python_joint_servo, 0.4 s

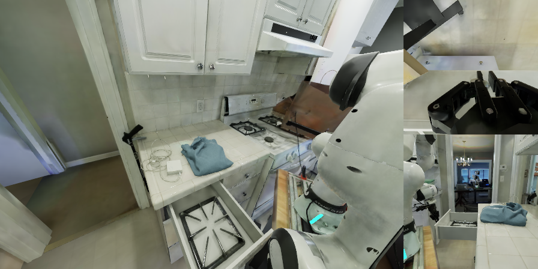R joints 59 27 6 -139 -51 152 145, 198 379 -118, 24 -20 -95, 52 85 -4, 14. Camera 317 564 527, 40 -77 -50, -87 -49 6
arm.servo_j([1.035, 0.477, 0.097, -2.429, -0.897, 2.650, 2.537])
arm.gripper.move(0.014)

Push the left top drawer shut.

arm.servo_j([1.019, 0.544, 0.038, -2.408, -0.950, 2.703, 2.527])
arm.gripper.move(0.013)
